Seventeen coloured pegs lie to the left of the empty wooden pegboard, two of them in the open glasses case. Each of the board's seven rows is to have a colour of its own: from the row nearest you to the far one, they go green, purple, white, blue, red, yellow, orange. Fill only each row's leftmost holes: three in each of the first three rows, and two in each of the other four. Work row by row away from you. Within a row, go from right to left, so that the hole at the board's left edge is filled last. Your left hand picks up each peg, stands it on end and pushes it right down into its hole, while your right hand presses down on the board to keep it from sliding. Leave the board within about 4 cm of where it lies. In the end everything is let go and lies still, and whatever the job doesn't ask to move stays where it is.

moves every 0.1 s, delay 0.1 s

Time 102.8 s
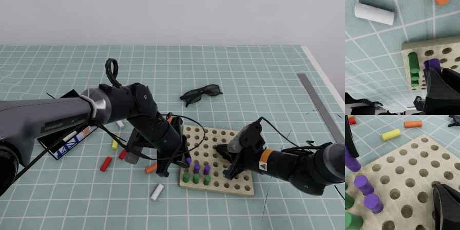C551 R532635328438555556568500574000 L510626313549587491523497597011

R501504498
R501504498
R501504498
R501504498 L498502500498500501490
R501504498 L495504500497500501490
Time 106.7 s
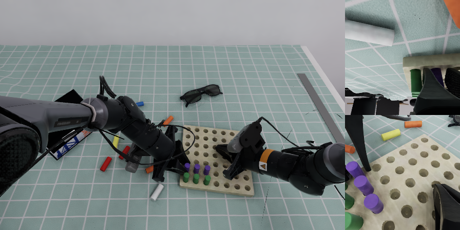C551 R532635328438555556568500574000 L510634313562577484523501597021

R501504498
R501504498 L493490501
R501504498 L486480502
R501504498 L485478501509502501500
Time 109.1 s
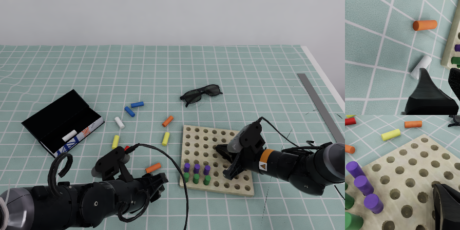C551 R532635328438555556568500574000 L491630297542580543582446519030

R501504498 L499489495522516507500
R501504498 L499489495522515507500
R501504498 L498489495521514507500
R501504498 L498490495521514507500
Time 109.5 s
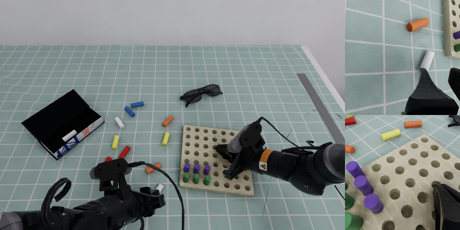C551 R532635328438555556568500574000 L489630294542575551589456492030

R501504498 L498490496520514507500
R501504498 L499491496520514507500
R501504498 L500491496519514507500
R501504498 L503491498515511505500
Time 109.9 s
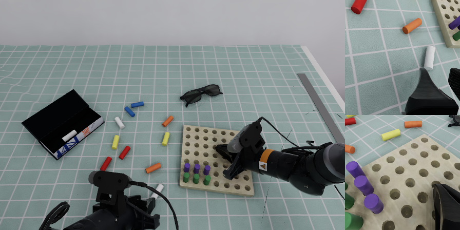C551 R532635328438555556568500574000 L486630292542570558591470470030

R501504498 L503494499514511506500
R501504498 L502496498515512508500
R501504498 L503495499512509505500
R501504498 L504496500513510506500
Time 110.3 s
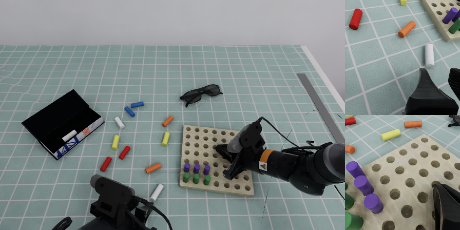C551 R532635328438555556568500574000 L485631290542566562588484456030

R501504498 L504498501515511508500
R501504498 L505497500512509506500
R501504498 L505494501508506502500
R501504498 L506492501504502498500
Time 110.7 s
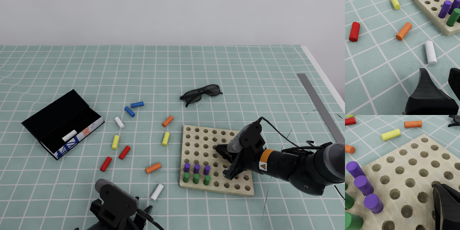C551 R532635328438555556568500574000 L485632290542564564585497447030

R501504498 L505493501503501498500
R501504498 L505493501502501497500
R501504498 L505493502502500497500
R501504498 L504494501502500497500
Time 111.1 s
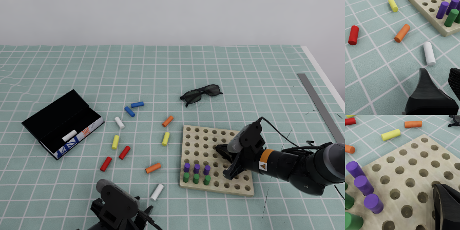C551 R532635328438555556568500574000 L486632290543563564584498446030

R501504498 L503494501
R501504498 L502496501
R501504498 L501498501
R501504498
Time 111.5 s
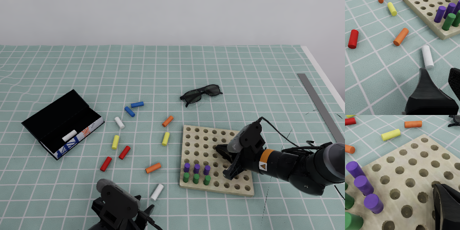C551 R532635328438555556568500574000 L486631291544562565584498446030

R501504498
R501504498 L506503509499498501500
R501504498 L512508517499496502500
R501504498 L515514521499496503500
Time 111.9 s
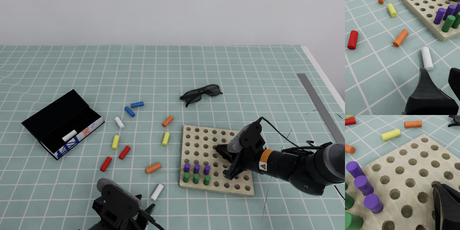C551 R532635328438555556568500574000 L488631293543561566585497448030

R501504498 L514520520498496505500
R501504498 L510519515498497505500
R501504498 L506517511498498504500
R501504498 L502512506498499503500
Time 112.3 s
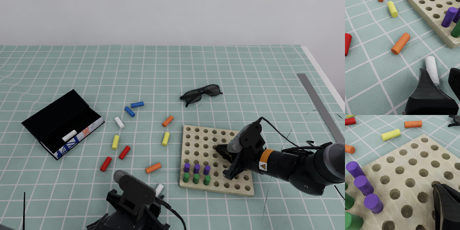C551 R532635328438555556568500574000 L492636298538564567587500450030

R501504498 L501508503
R501504498 L501504502
R501504498 L500504501
R501504498 L500504501499500501469
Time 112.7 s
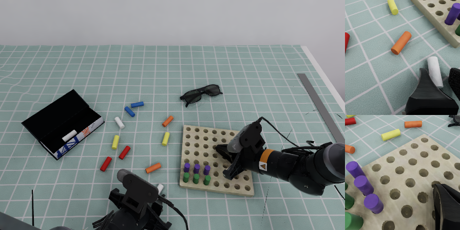C551 R532635328438555556568500574000 L492637298538564566587500450030

R501504498 L500504501499500501469
R501504498 L500503501499500500483
R501504498 L500503500499499500489
R501504498 L499503499499499501489
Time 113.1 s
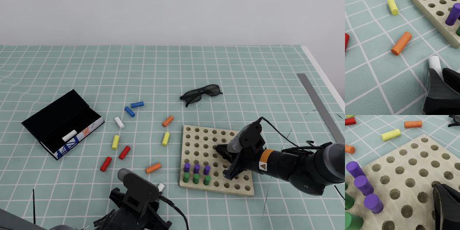C551 R532635328438555556568500574000 L492637299538564566587500450011

R501504498 L499502499499500501489
R501504498 L498494498498499497490
R501504498 L497485496497497493490
R501504498 L498480497494494488490
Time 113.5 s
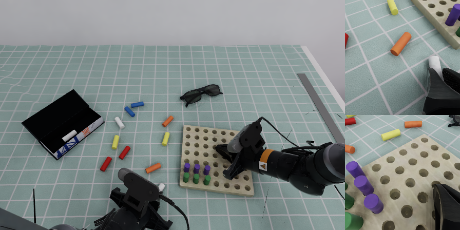C551 R532635328438555556568500574000 L493636298539565566587497451011

R501504498 L500479499491490484490
R501504498 L501481502489488483490
R501504498 L504483503487488483490
R501504498 L507482506487487482490
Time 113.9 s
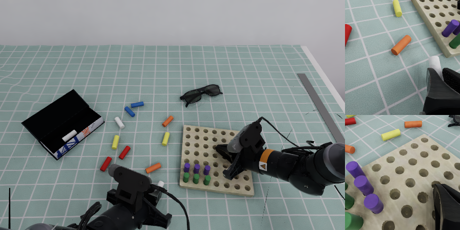C551 R532635328438555556568500574000 L492631298542566563590478463011

R501504498 L509482507487487482490
R501504498 L510482508487488483490
R501504498 L511483508486488484490
R501504498 L511483508486488484490
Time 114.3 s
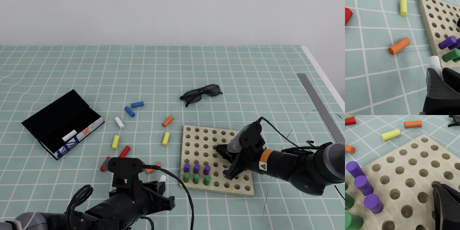C551 R532635328438555556568500574000 L495627301544568559589457482011

R501504498 L512484508485488485490
R501504498 L512484509485488485490
R501504498 L512485510484488486490
R501504498 L512485510484488486490
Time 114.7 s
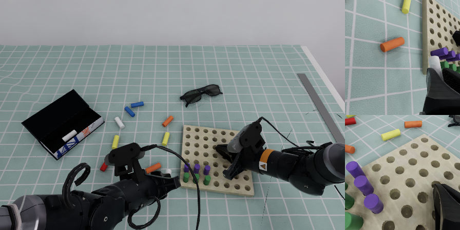C551 R532635328438555556568500574000 L499624303547571553582443504011

R501504498 L513485510484488487490
R501504498 L513486510483488488490
R501504498 L513488510483489489490
R501504498 L513491509481488490490
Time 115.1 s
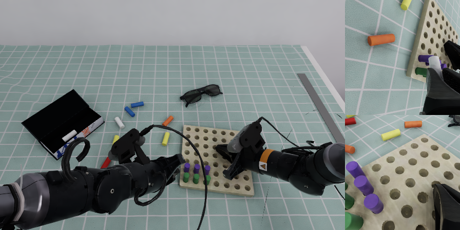C551 R532635328438555556568500574000 L503620307550573546571435526011

R501504498 L513492509480488490490
R501504498 L513493509480487491490
R501504498 L513493510480488492490
R501504498 L513494510480489493490
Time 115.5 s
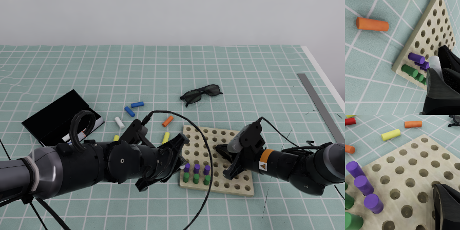C551 R532635328438555556568500574000 L507618310552577536559437550011

R501504498 L513494510480489494490
R501504498 L514494509480489494490
R501504498 L514495509479489495490
R501504498 L513496509479490496490
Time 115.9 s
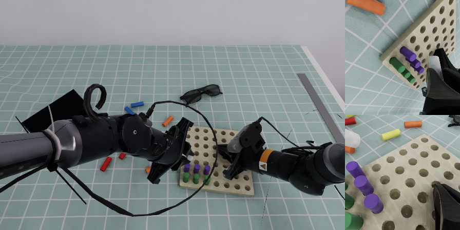C551 R532635328438555556568500574000 L512617314554581525546447571011

R501504498 L513497508479490497490
R501504498 L513498508478490498490
R501504498 L514499507478490499490
R501504498 L513502506478490501490
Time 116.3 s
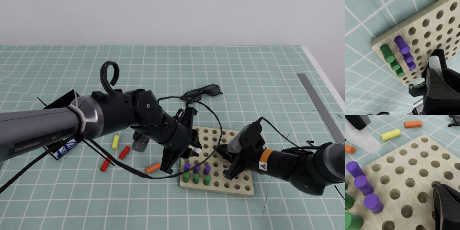C551 R532635328438555556568500574000 L516617318554584511536465587011

R501504498 L513504505478490502490
R501504498 L512509503478491503490
R501504498 L510512501479492504490
R501504498 L506509498485495504490
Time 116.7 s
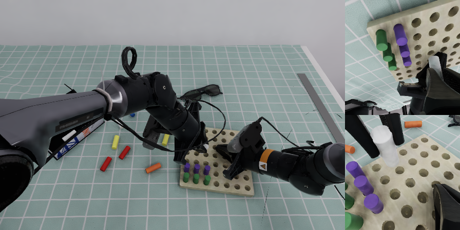C551 R532635328438555556568500574000 L521621320551586496526488596011

R501504498 L503504498492497502490
R501504498 L501499498497499501490
R501504498 L501497499
R501504498 L501497499
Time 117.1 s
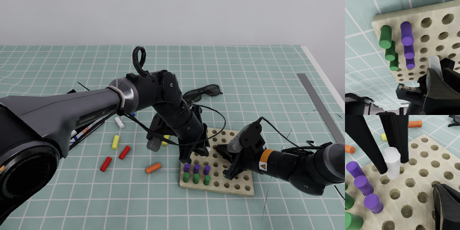C551 R532635328438555556568500574000 L521623320549587492524496597011

R501504498 L502501498
R501504498 L504504498
R501504498 L504506498
R501504498 L504505497
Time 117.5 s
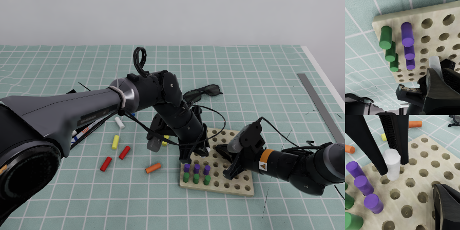C551 R532635328438555556568500574000 L521624320548587491523497597011

R501504498 L505505497
R501504498 L506506495
R501504498 L507508494
R501504498 L507507494
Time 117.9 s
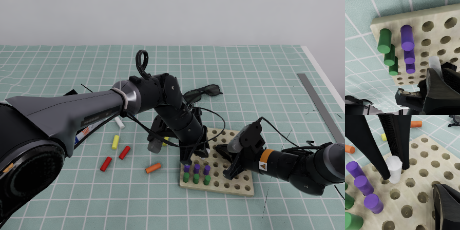C551 R532635328438555556568500574000 L522626320548587491523497597011

R501504498 L506504495
R501504498 L505501496
R501504498 L504500496
R501504498 L504500496
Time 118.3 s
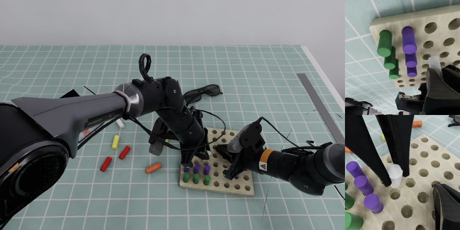C551 R532635328438555556568500574000 L522627319548587491523497597011

R501504498 L504500496
R501504498 L503499498
R501504498
R501504498
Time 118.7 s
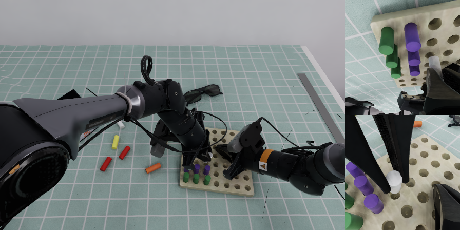C551 R532635328438555556568500574000 L523627318549587491524497597011

R501504498
R501504498 L497499500499500500490
R501504498 L495500500498500500490
R501504498 L495501500
R501504498 L495501500
R501504498 L497502500
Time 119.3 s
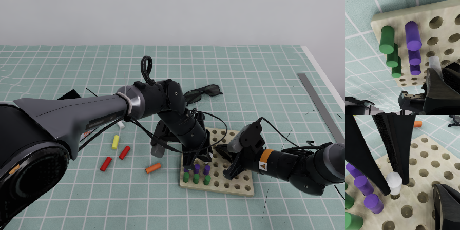C551 R532635328438555556568500574000 L523627318549587490524497597011

R501504498 L498502500
R501504498 L499503501
R501504498 L498505502
R501504498 L498506501499500501490
R501504498 L498507500
R501504498 L498507501
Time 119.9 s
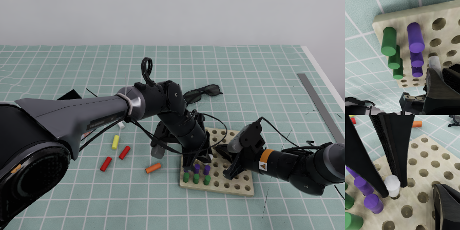C551 R532635328438555556568500574000 L523628317549587489525498597011

R501504498 L498506501
R501504498 L499505500499500502490
R501504498 L500505499
R501504498 L499506499
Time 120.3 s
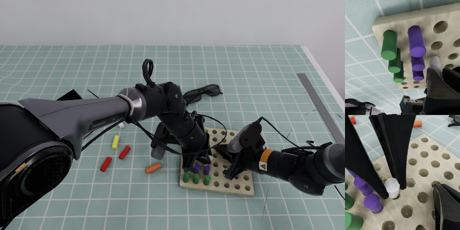C551 R532635328438555556568500574000 L523629317549587489525498597011

R501504498 L499507499498500502490
R501504498 L498509498498500501490
R501504498 L498510498497500500490
R501504498 L500500500500500500490
R501504498 L500500500
R501504498
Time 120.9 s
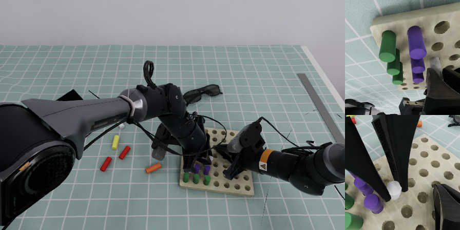C551 R532635328438555556568500574000 L524630317549586489524498597011

R501504498
R501504498 L499490501
R501504498 L500480501
R501504498 L493474505502503501490
R501504498 L486471510503506501490
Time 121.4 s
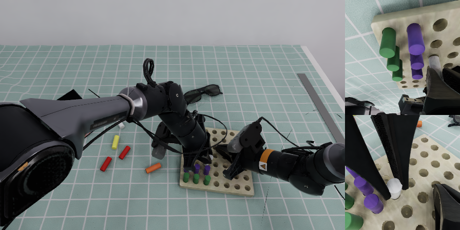C551 R532635328438555556568500574000 L524627318549587489525499597011

R501504498 L486479509503505501490
R501504498 L489488507502503501490
R501504498 L494496504
R501504498 L497500503
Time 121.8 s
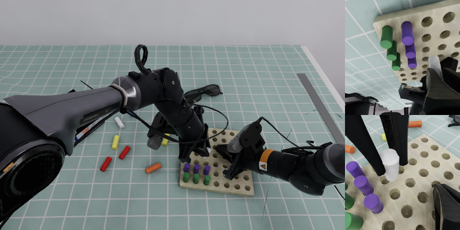C551 R532635328438555556568500574000 L521623319548587488528497596011

R501504498 L499502502
R501504498 L500505501
R501504498 L500504501
R501504498 L501507499
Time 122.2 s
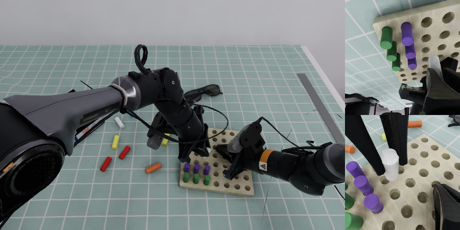C551 R532635328438555556568500574000 L521623319548587488529497596011

R501504498 L502509499
R501504498 L502510498
R501504498 L501509498
R501504498 L501508498
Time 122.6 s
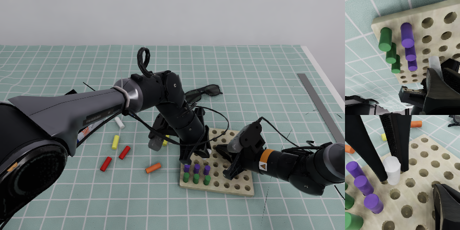C551 R532635328438555556568500574000 L522624319548587489529497596011

R501504498 L501506499
R501504498 L501505499
R501504498 L500504499
R501504498 L500503499
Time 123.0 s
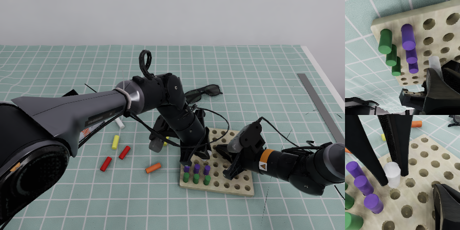C551 R532635328438555556568500574000 L522625319547587489529496596011

R501504498 L500503499
R501504498 L500503499
R501504498 L500502500
R501504498
R501504498
R501504498
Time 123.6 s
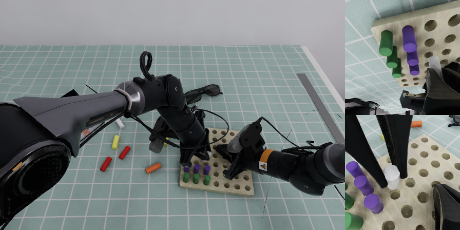C551 R532635328438555556568500574000 L522626319547587488529497596011

R501504498
R501504498 L501502499
R501504498 L501504497499501500490
R501504498 L501505497
R501504498 L501506498
R501504498 L501506498499500501490
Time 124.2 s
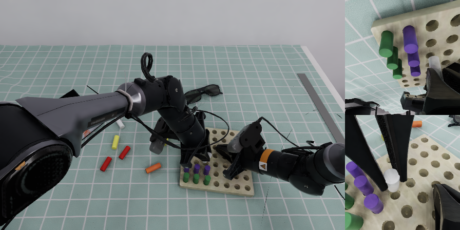C551 R532635328438555556568500574000 L523627318547587487530498595011

R501504498 L501506499
R501504498 L501506499
R501504498 L500505499499500501490
R501504498 L500505499
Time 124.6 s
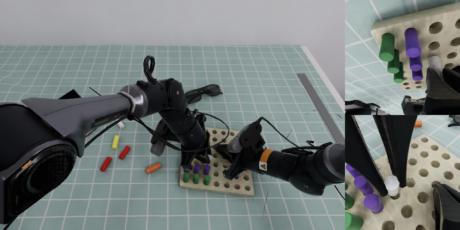C551 R532635328438555556568500574000 L523629318547587487530498595011

R501504498 L501504498
R501504498 L501504498
R501504498 L501505498
R501504498 L500506498499500502490
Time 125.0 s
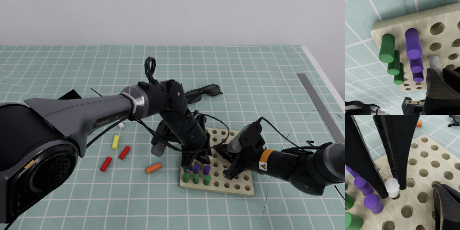C551 R532635328438555556568500574000 L523629317547587486530499595011

R501504498 L500507497
R501504498 L499509497498501501490
R501504498 L498510497498501500490
R501504498 L497509498497500494490
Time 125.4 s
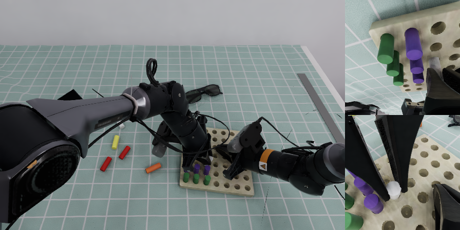C551 R532635328438555556568500574000 L524631317547587486530499595011

R501504498 L496506500496499489490
R501504498 L496504501495499487490
R501504498 L497503502494499488490
R501504498 L497503502495499493490
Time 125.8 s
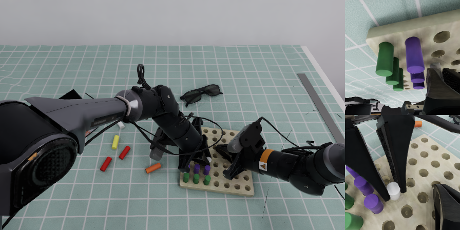C551 R532635328438555556568500574000 L523632318558580484529499596011

R501504498 L497503501497500497490
R501504498 L498502500
R501504498 L498502500
R501504498 L498502500
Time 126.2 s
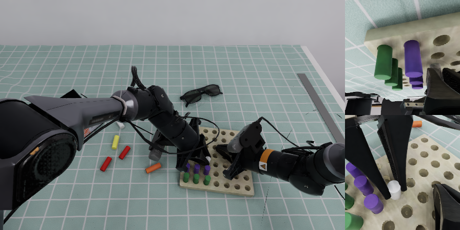C551 R532635328438555556568500574000 L523632318560578482529500596011

R501504498 L498502500
R501504498 L498502500
R501504498 L498502500
R501504498 L498502500499500500514
R501504498 L499502499499500500510
R501504498 L499502499499500500507
R501504498 L500498500
R501504498 L500497500
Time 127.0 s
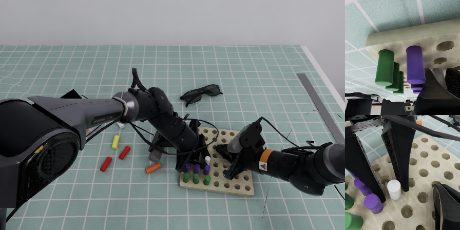C551 R532635328438555556568500574000 L523634318560578481529501596021

R501504498 L500497500
R501504498 L494487502
R501504498 L488476504501500500500
R501504498 L482476507507503505500
R501504498 L479481509513506511500
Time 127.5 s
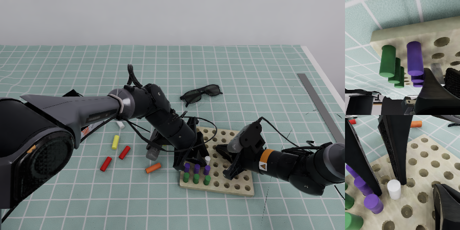C551 R532635328438555556568500574000 L520629318560578481530500595021

R501504498 L476488512517507515500
R501504498 L474490514519507517500
R501504498 L474492515519507517509
R501504498 L474492518520506517509
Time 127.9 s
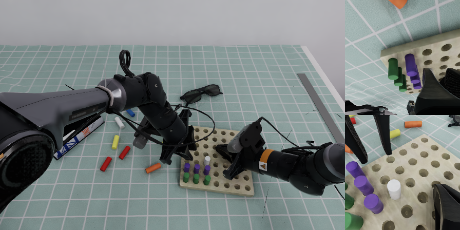C551 R532635328438555556568500574000 L511627321543590490539492592024

R501504498 L473493519520506518505
R501504498 L472494519520506518500
R501504498 L471495519519506518500
R501504498 L471496519519506518500
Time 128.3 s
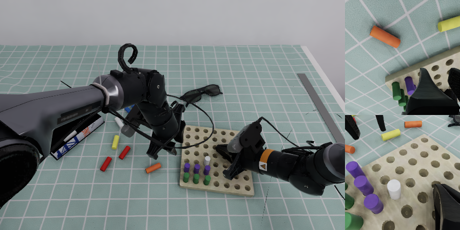C551 R532635328438555556568500574000 L501626326523597504548485586029

R501504498 L471496519519506518500
R501504498 L471496519519507518500
R501504498 L471496520518508518500
R501504498 L471496521518509519500
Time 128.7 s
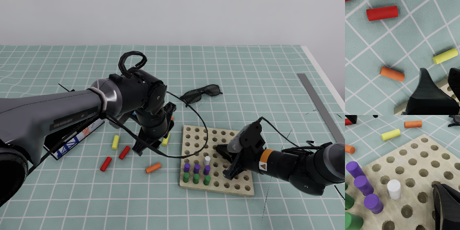C551 R532635328438555556568500574000 L490627330503598519558483580029

R501504498 L472496521518509519500
R501504498 L472495521517510518500
R501504498 L473495521517511518500
R501504498 L475496520516511517500
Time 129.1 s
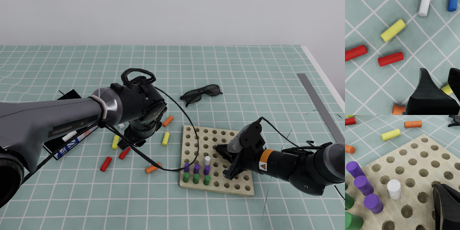C551 R532635328438555556568500574000 L478627335484593534569486571029

R501504498 L485495516512509512500
R501504498 L489495514510508510500
R501504498 L491496513509509509500
R501504498 L491498512509509509500
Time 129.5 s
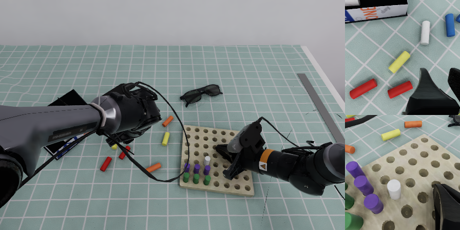C551 R532635328438555556568500574000 L471627339473586544576491564029

R501504498 L494498511507508507500
R501504498 L496499510506507506500
R501504498 L497500509505507506500
R501504498 L497502508505507506500
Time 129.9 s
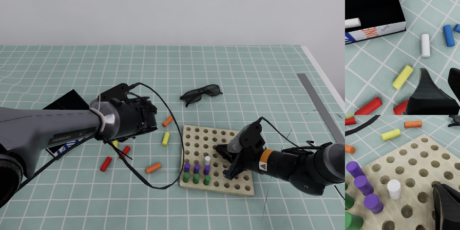C551 R532635328438555556568500574000 L468627341470581550581494558029

R501504498 L497503508504507506500
R501504498 L498504508504507506500
R501504498 L499503507504506505500
R501504498 L500502506503504503500
